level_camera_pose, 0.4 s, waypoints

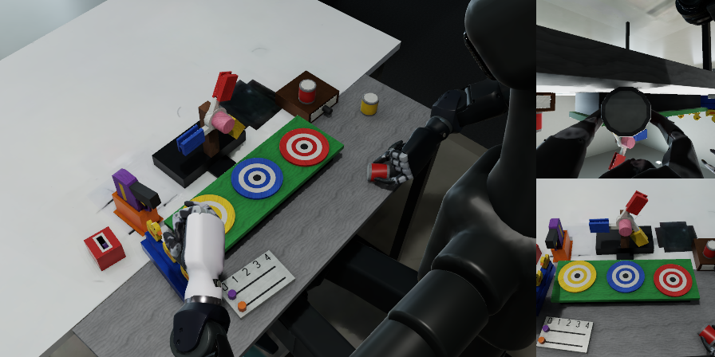R 247 1010 829, -91 41 8, -8 0 -100, 39, tips 12 93 170, 12 149 186, -2 93 119, -22 96 123, -41 100 123. L -151 813 557, -57 48 67, 52 -41 75, 51, tips 31 97 166, 32 169 174, 30 105 106, 50 108 102, 68 113 99. Camera 1036, 0 78 62, 100 0 0
R562753457409541508492500400039t500500500i500500500m500500500r500500500l500500500 L462703389443548567552459575051t500500500i500500500m500500500r500500500l500500500

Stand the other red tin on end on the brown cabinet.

R563742456409542508491500400024 L462703389443548567552458575056t500501500i500499500
